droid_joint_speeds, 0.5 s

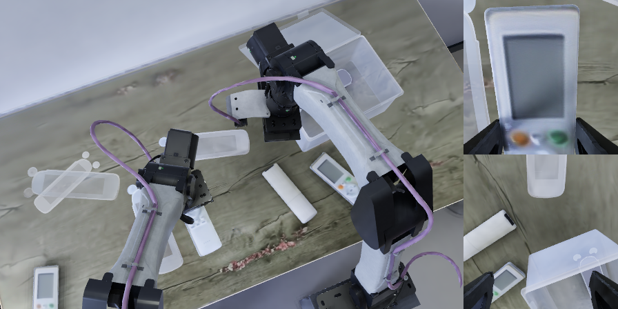R joints 7 110 101 -76 -2 -67, 378 -174 179, 8 6 -100, 96 -28 6, 73. L joints -30 107 75 -51 2 -33, 311 42 83, 8 -9 -99, 4 -100 9, 51. Camera 72 38 1047, 29 -12 -95, -37 -93 0

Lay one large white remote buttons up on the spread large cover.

[0.00, 0.07, 0.08, -0.04, 0.04, -0.02, 0.18, -0.01, 0.00, -0.04, 0.06, -0.08, 0.05, 0.50]
